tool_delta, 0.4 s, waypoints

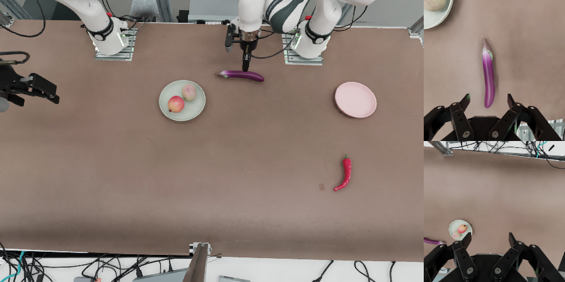R -448 490 274, 2 100 5, -100 2 -6, 89. L 166 829 673, 8 100 -2, 17 0 99, 88. Camera 932, 0 95 32, 100 0 0

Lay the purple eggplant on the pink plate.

R500500500 L514496567499499490474
